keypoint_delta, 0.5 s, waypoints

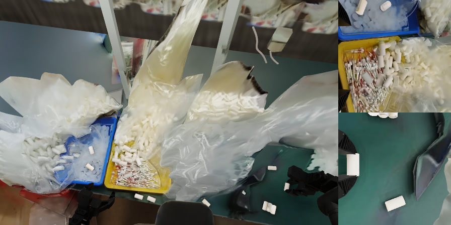R 580 1206 265, -23 97 10, 38 0 92, 32. L -287 1135 253, 25 56 79, 95 2 -31, 94. Camera 1252, 0 87 49, 100 0 0

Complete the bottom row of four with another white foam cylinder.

R467509390474491517472490508
